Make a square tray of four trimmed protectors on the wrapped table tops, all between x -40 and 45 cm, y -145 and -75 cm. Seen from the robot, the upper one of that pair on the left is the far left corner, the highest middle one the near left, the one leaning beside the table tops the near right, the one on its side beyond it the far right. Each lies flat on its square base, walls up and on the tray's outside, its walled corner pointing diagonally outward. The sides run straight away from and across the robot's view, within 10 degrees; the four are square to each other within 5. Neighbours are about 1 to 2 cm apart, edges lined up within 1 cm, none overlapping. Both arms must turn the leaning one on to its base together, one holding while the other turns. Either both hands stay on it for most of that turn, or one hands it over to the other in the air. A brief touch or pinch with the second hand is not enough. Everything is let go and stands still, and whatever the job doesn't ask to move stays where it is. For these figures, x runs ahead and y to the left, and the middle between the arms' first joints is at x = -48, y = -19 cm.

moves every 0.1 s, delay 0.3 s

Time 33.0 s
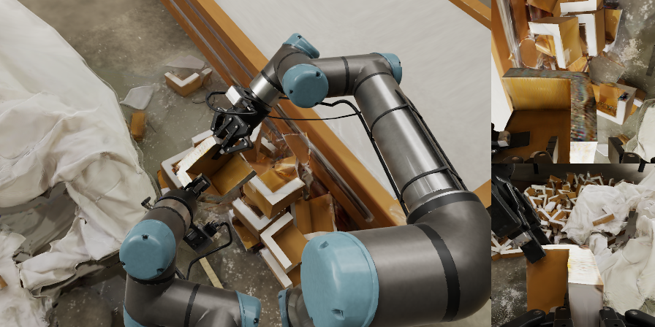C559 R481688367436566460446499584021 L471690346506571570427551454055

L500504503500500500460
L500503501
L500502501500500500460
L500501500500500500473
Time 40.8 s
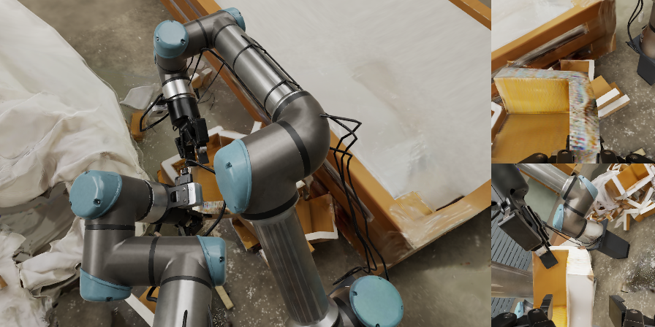C559 R473696362528533410450585516060 L480694333545585528512525404021

R499498508
R499498508
R499498507
R499498506
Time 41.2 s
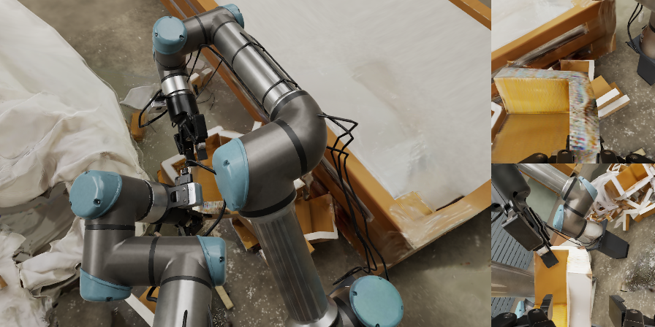C559 R473696364528533410450585516060 L480694333545585528512525404021

R500498505
R500498505
R500499505
R500499505
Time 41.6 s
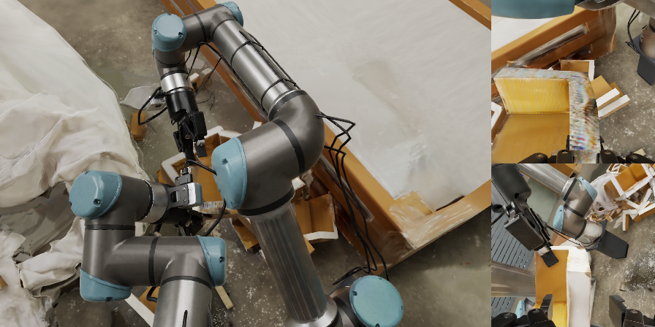C559 R472695366528533410450585516060 L480694333545585528512525404021

R500499505
R500499505
R500499505
R500498504
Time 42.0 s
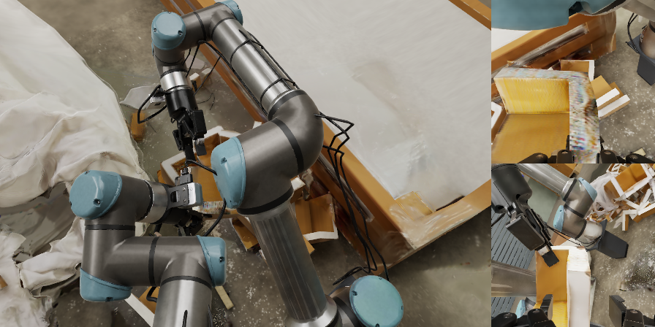C559 R472695367528533410450585516060 L480694333545585528512525404021

R500498504
R500498504
R500499504
R500499503
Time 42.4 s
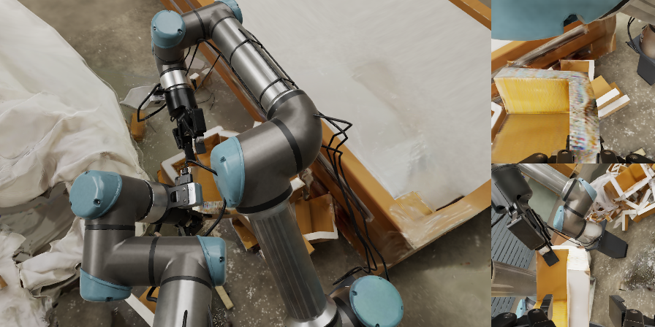C559 R472694368528533410450585516060 L480694333545585528512525404021

R500500502
hold
hold
hold
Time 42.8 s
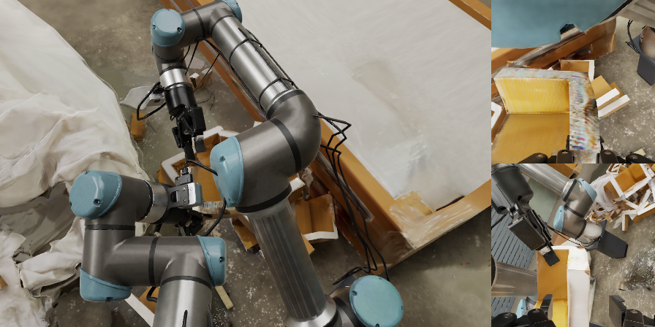C559 R471694368528533410450585516060 L480694333545585528512525404021

R502503503501500501500
R503510510502500504500
R506521520505500508500
R511534532507499513500
R515548545511498519500
R521559558514497523500
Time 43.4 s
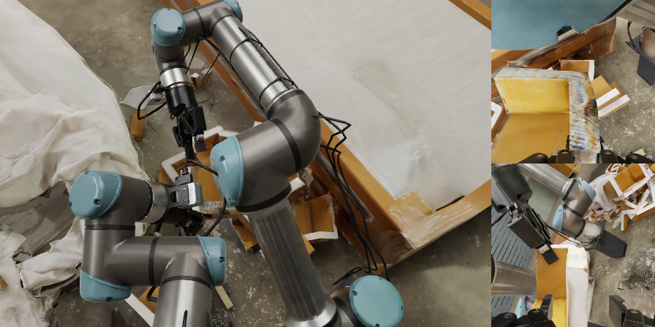C559 R472695370528535410449584517060 L480694333545585528512525404021

R526568570518496527500
R532574581521494529500
R537578589523493530500
R542578595525491530500
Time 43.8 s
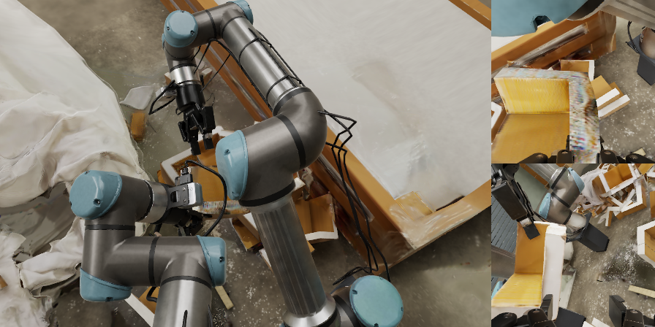C559 R475708381522547414436573523060 L480694333545585528512525404021

R547576598527489528500
R551572599528488526500
R555566597529487523500
R556558592529487520500
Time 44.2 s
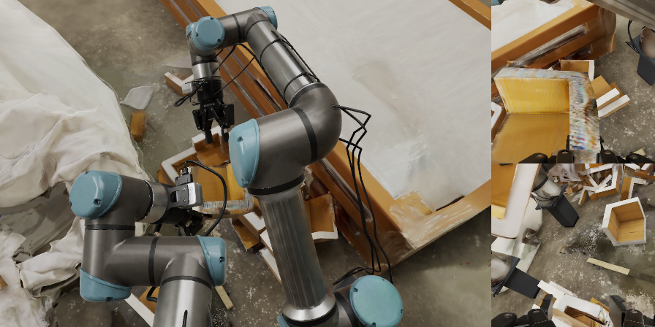C559 R484727403513567426418549530060 L480694333545585528512525404021

R556550585527487517500
R553541576525488514500
R548533565522489511500
R541525553518491508500
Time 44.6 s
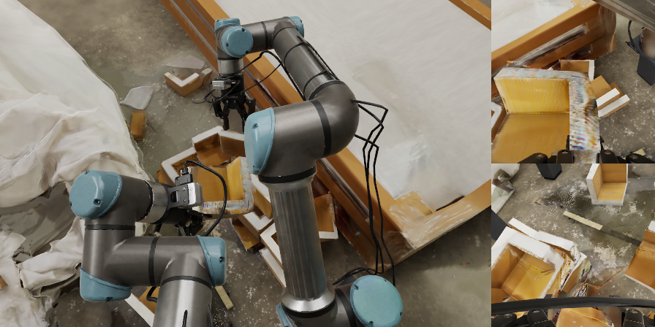C559 R495741423506582443409528531060 L480694333545585528512525404021

R531517538514494505500
R520510524509496503500
R512505513505498502500
R506502506503499501500
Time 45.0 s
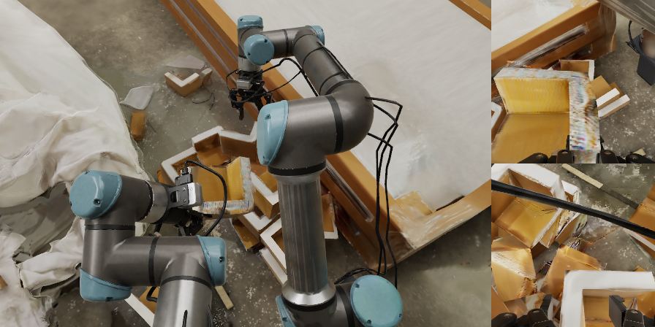C559 R508751441501592461404512525060 L480694333545585528512525404021

R503500503
hold
hold
hold
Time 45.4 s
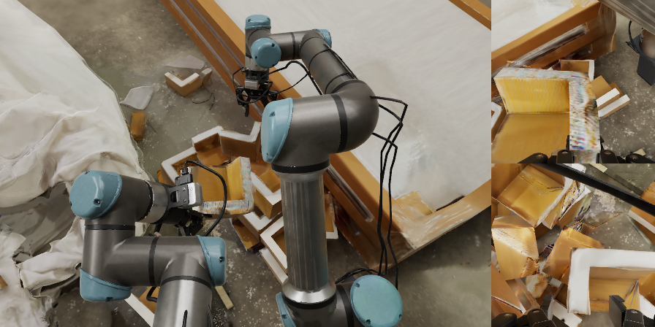C559 R511752445500593464403509524060 L480694333545585528512525404021

hold
hold
hold
hold
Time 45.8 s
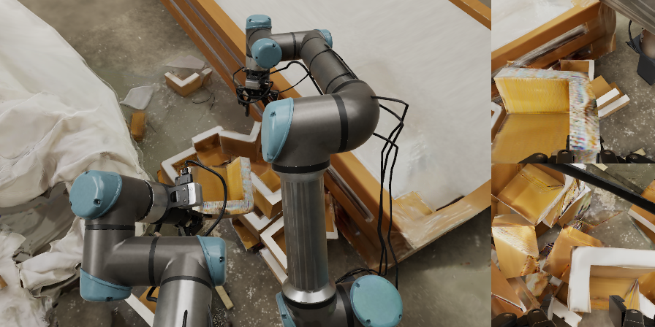C559 R511752445500594465403509524060 L480694333545585528512525404021

hold
R499506498500499501500
R498512497501499502500
R498518496502498503500
R498516497502499503500
R498518496502499503500
R498519496502499503500
R498521495
R498523494
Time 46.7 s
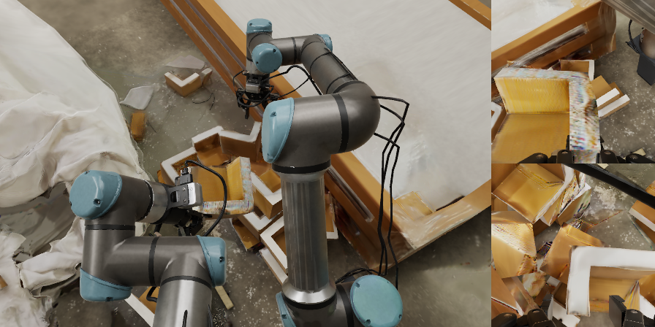C559 R511756444499594467403507523060 L480694333545585528512525404021

R498523494
R499524493
R499525492
R499526492
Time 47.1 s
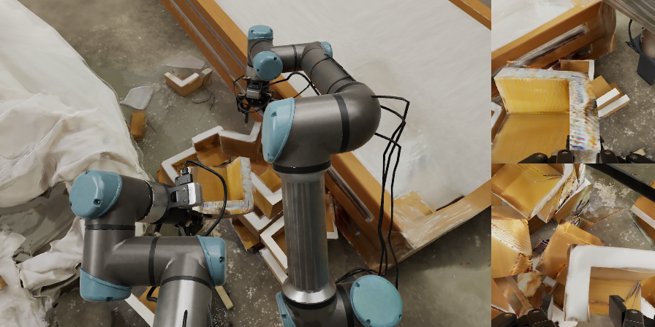C559 R510760443497595468403505522060 L480694333545585528512525404021

R498525492
R498524492
R498521493
R498519493
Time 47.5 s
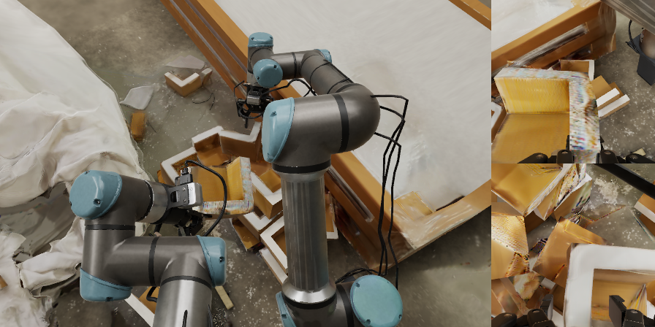C559 R510766441497595468403504522060 L480694333545585528512525404021

R498514495500500501460
R498510496500500501460
R498507497500500501460
R499505498
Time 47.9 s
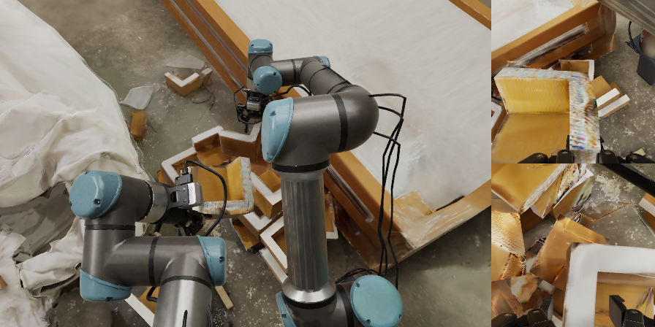C559 R510770440497595468403504522060 L480694333545585528512525404021

R499503499500500500460
R499502499500500500467
R499502500500500500478
R499502500500500500478
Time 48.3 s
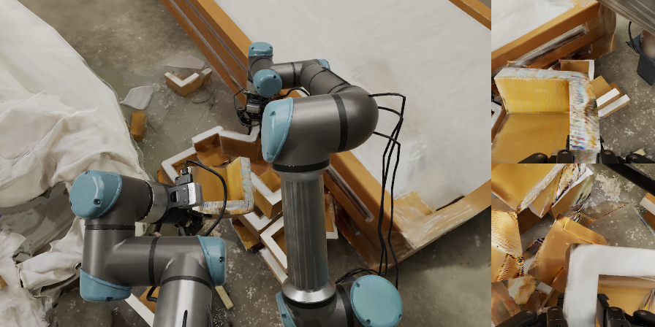C559 R510771439496595468403504522028 L480694333545585528512525404021

R499501500500500500478
hold
hold
hold
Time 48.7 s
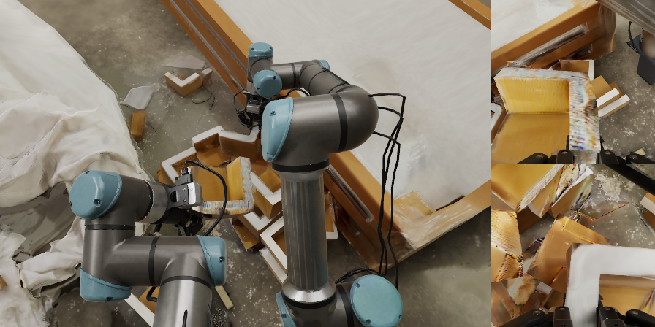C559 R510772439496595468403504522022 L480694333545585528512525404021

hold
R499493499
R498485499
R496472498
R494460498
R494442495
R495429492
R497418490
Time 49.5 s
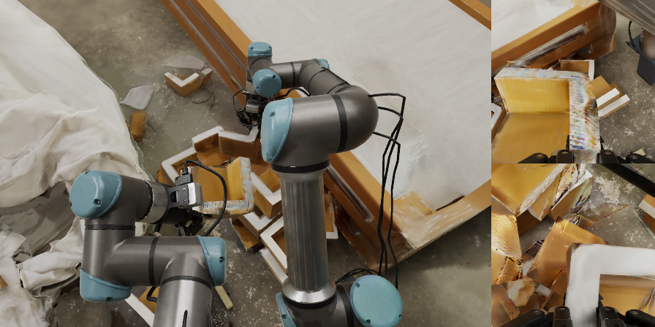C559 R509770438496595468403504522022 L480694333545585528512525404021

R499412488
R500430491
R511431494505497501490
R521432497509495502490
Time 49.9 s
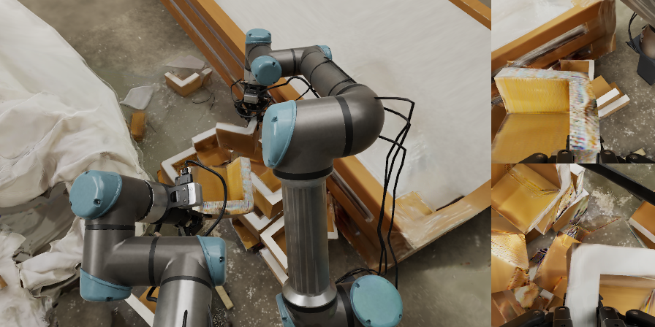C559 R508755437496595468403504522022 L480694333545585528512525404021

R535430501514492503490
R547428503518491503490
R554428505520489503490
R544445505516492502490
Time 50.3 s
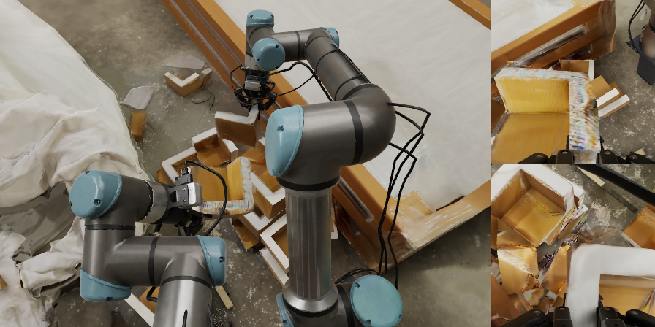C559 R510736435496596472402502520022 L480694333545585528512525404021

R546445505517491503490
R548444506518491503490
R553438506520490504490
R557433507521489504490
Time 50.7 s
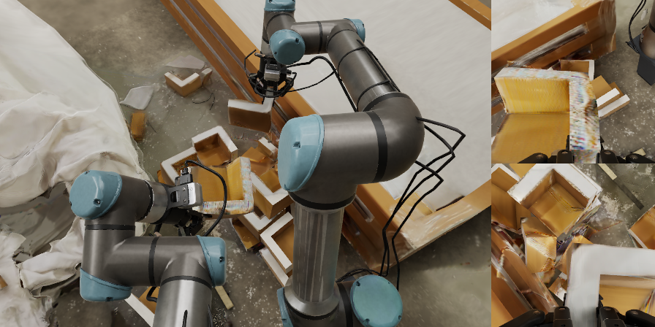C559 R521720436495599486401496512022 L480694333545585528512525404021

R559430507522488504490
R546446505517491503490
R546445505518491503490
R547444505518491503490
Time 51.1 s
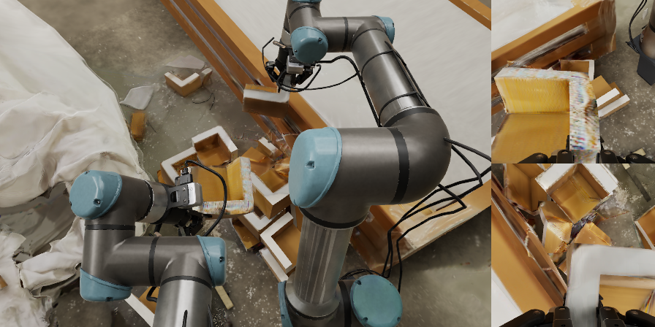C559 R532708438492600499400492504022 L480694333545585528512525404021

R537455504515493502490
R528467503511495501490
R517480502506497501490
R509489501503498500490
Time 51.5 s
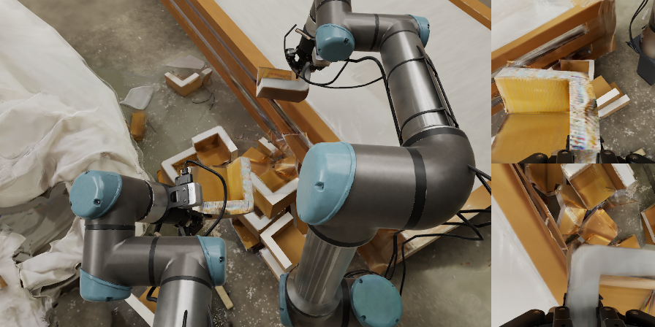C559 R544693440488598515401489493022 L480694333545585528512525404021

R505494500
R503496500
R502497500
R501498500
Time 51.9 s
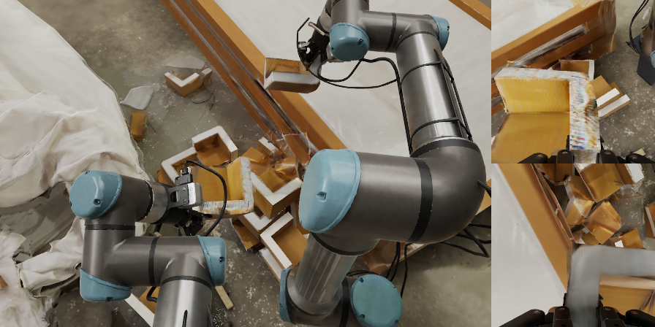C559 R548689440487597519401489490022 L480694333545585528512525404021

hold
hold
hold
hold
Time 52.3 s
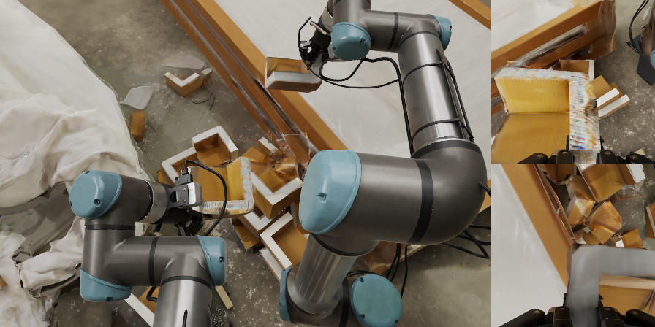C559 R549688440487597520401489489022 L480694333545585528512525404021

hold
R501503504501500501490
R507511517503497504490
R515522537506494508490
R528536558510490512490
R543548578515486516490
R561558592522482519490
R553547575519485515490
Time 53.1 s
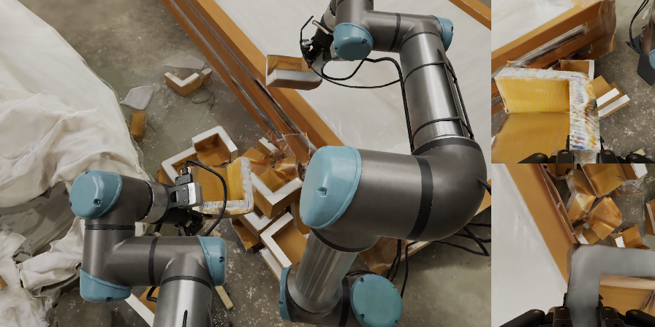C559 R550691445483596523402486486022 L480694333545585528512525404021

R568551578524484515490
R583554576530483514490
R570544559525487511490
R586548558531485510490
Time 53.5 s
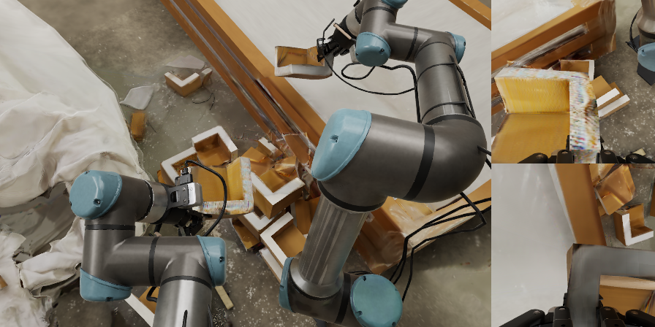C559 R561702463468589532407476473022 L480694333545585528512525404021

R599550550537485508490
R614553543543485506490
R593542530535489504490
R596541518537490502490
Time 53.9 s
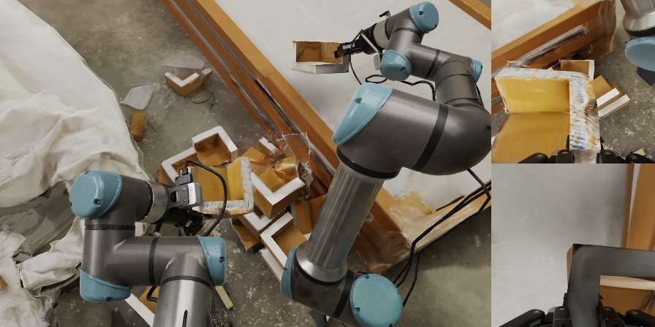C559 R581714481452574547415475454022 L480694333545585528512525404021

R593538506536492500490
R591537497536493498490
R582533491533494497490
R564525489526496497490
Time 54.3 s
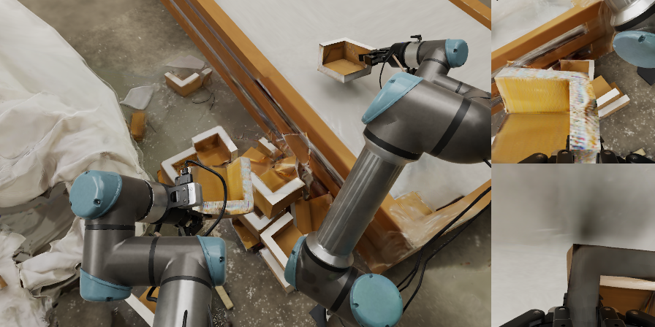C559 R603724488445557561420487441022 L480694333545585528512525404021

R542517491518498498490
R525510494511499499490
R513505497506500499490
R506503498503500500490
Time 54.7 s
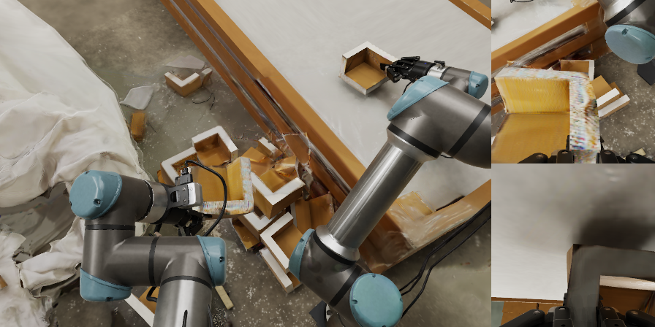C559 R624732487442538572424507436022 L480694333545585528512525404021

R503502499
R502501499
hold
hold
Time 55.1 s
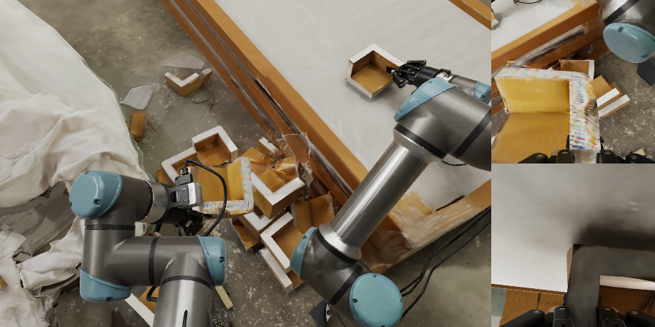C559 R627733487442535574424510436022 L480694333545585528512525404021

hold
hold
hold
R499501500
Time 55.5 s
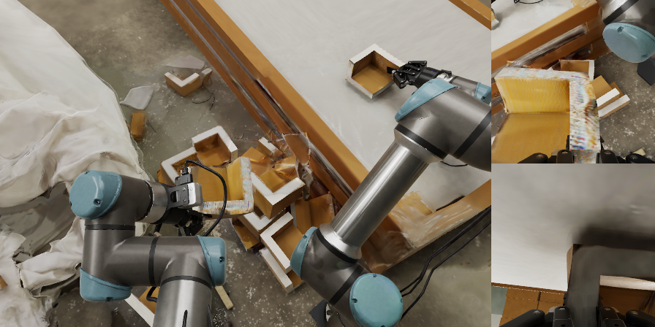C559 R627734486442534574424510436022 L480694333545585528512525404021

R499502500
R499503500
R500504500
R500505500499500499490
R500505500
R500505500
R500505500
R499505500
R499505500
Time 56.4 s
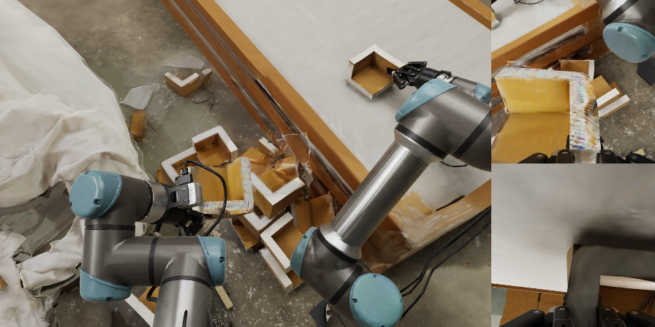C559 R627735486442535574424510436022 L480694333545585528512525404021

R499505500
R499505500
R499505500
R499505500
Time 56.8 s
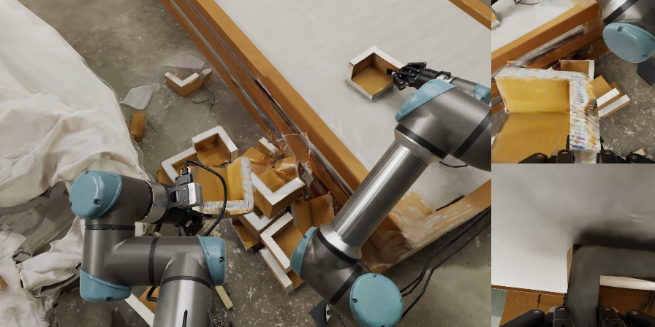C559 R627736486443535574424510436022 L480694333545585528512525404021

R499505500
R499504500
R499504500
R499504500
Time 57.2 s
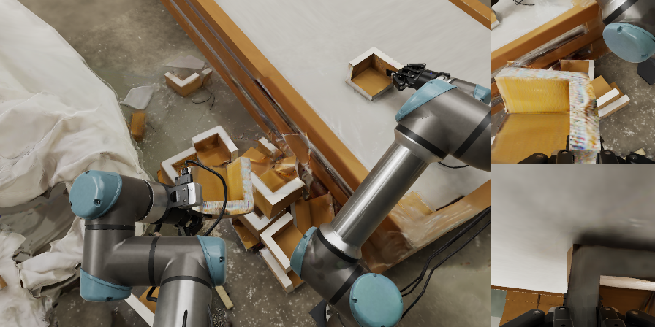C559 R627737486443535574424510436022 L480694333545585528512525404021

R499505500
R500505500
R499506500
R500500500
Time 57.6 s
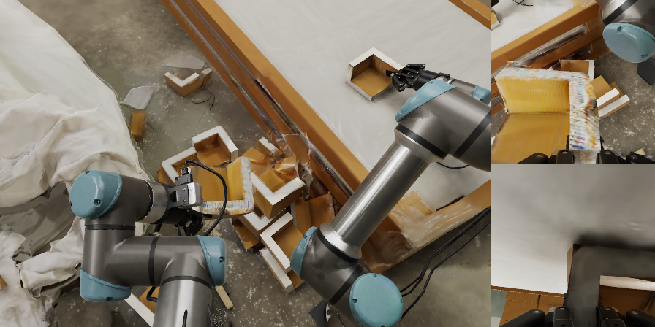C559 R627737486443535574424510436022 L480694333545585528512525404021

R500500500
R500499500
R500498500
R501497500
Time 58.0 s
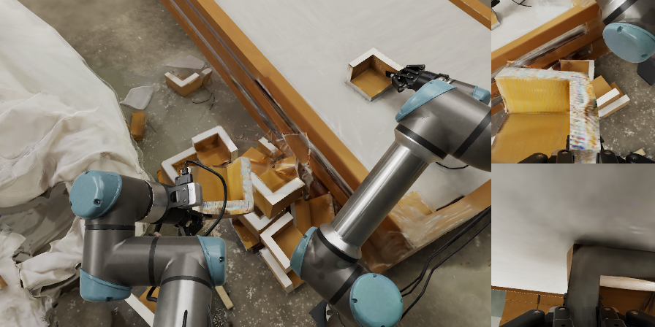C559 R627738486442535574424510436022 L480694333545585528512525404021

R501496500
R501496500
R501496500
R501497500
R501497500
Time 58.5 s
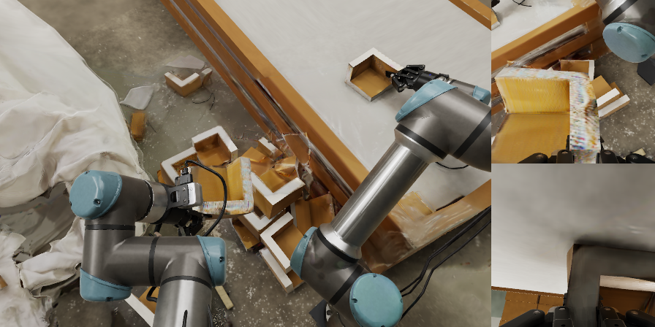C559 R627738486442535574424510436022 L480694333545585528512525404021

R501497500500500500514
R501498500
R500499500500500500505
R500499501500500500505
